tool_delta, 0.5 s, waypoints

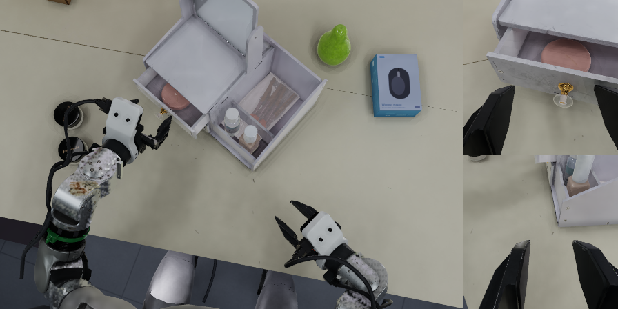R 95 747 67, -63 43 65, 72 1 69, 35. L -144 745 248, 40 49 78, 89 0 -45, 65. Camera 853, 0 98 22, 100 0 0

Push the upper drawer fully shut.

R500500500500500500501 L506513528499501501501
